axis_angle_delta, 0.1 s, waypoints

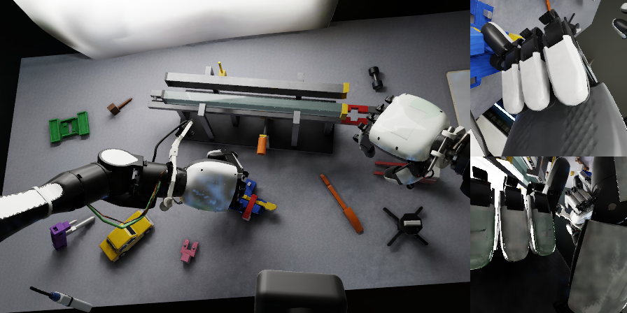R 343 -138 168, -45 54 -71, -73 -69 -5, 30, tips 48 101 69, 50 46 74, 23 76 8, 36 74 -7, 49 74 -22. L 329 148 80, 6 -3 -100, -20 -98 1, 20, tips 27 -102 63, 26 -55 65, 13 -81 3, 28 -79 -10, 44 -78 -23. Camera 142 22 852, 28 12 -95, 7 -99 -11

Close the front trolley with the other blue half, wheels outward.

right position: 0.1 0.0 0.0; rotation: 0.00 -0.05 1.00 0.3; gripper: 3.5; thumb: 0.0 -0.1 0.0; index: 0.0 0.2 -0.1
left position: 0.3 -3.2 -0.4; rotation: -0.08 -0.09 -0.99 6.3; gripper: 0.0; thumb: 0.0 0.0 0.0; index: 0.0 0.0 0.0
